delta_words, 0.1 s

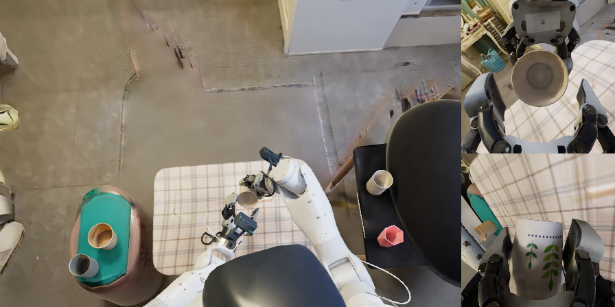R 54 1238 426, -50 85 18, 79 53 -29, 64. L 45 1205 365, 44 1 90, 79 48 -39, 94. Camera 1375, -1 91 41, 100 1 0

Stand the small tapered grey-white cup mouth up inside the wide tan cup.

R right 0 tipaway 0 close 2 L right 5 down 1 away 7 tipnear 1 close 1
